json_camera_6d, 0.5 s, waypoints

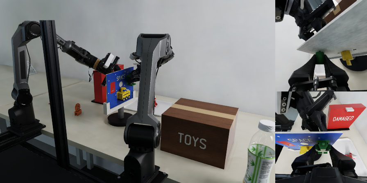R -23 -55 1107, -64 47 61, 56 -26 79, 44. L -69 -67 1130, 88 45 10, -40 86 -32, 26. Camera 491, 0 -95 -31
{"right": {"position": [-0.023, -0.055, 1.107], "rotation": [-0.531, -0.842, 0.099, 0.561, -0.261, 0.786], "gripper": 0.044}, "left": {"position": [-0.069, -0.067, 1.130], "rotation": [0.233, -0.243, -0.942, -0.403, 0.857, -0.321], "gripper": 0.026}}

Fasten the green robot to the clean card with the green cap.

{"right": {"position": [-0.028, -0.056, 1.109], "rotation": [-0.531, -0.841, 0.101, 0.559, -0.258, 0.788], "gripper": 0.000}, "left": {"position": [-0.069, -0.066, 1.130], "rotation": [0.240, -0.236, -0.942, -0.402, 0.859, -0.318], "gripper": 0.000}}
